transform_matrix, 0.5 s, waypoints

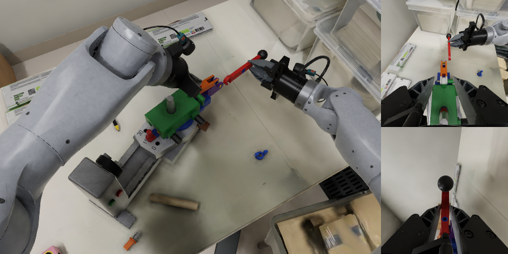R 520 -371 119, 91 39 -11, -12 -1 -99, 16. L 503 -182 195, 15 -57 -80, -97 -25 0, 40. Camera 117 23 809, 41 -21 -89, -47 -89 0
right matrix: 0.392 -0.116 0.913 0.520 -0.919 -0.012 0.393 -0.371 -0.035 -0.993 -0.112 0.119; gripper: 0.016
left matrix: 0.204 -0.967 0.151 0.503 -0.778 -0.254 -0.575 -0.182 0.594 0.000 -0.804 0.195; gripper: 0.040

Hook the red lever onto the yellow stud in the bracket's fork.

right matrix: 0.412 -0.044 0.910 0.539 -0.911 -0.006 0.412 -0.367 -0.012 -0.999 -0.042 0.121; gripper: 0.000
